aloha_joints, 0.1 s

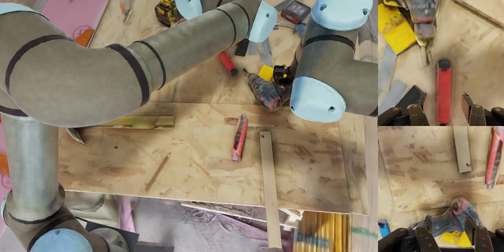R joints 85 -91 116 -126 -89 -5, 503 -175 173, 17 0 -99, 0 100 0, 50. L joints 61 -53 75 -112 -90 -65, 693 32 94, 0 0 -100, -59 81 0, 52. Camera 96 -67 781, 38 21 -90, 22 -97 -13
[1.064, -0.932, 1.305, -1.961, -1.576, -1.126, 0.60, 1.476, -1.589, 2.030, -2.196, -1.558, -0.081, 0.57]

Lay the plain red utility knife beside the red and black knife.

[1.063, -0.929, 1.307, -1.964, -1.577, -1.127, 0.60, 1.472, -1.586, 2.026, -2.194, -1.558, -0.087, 0.57]
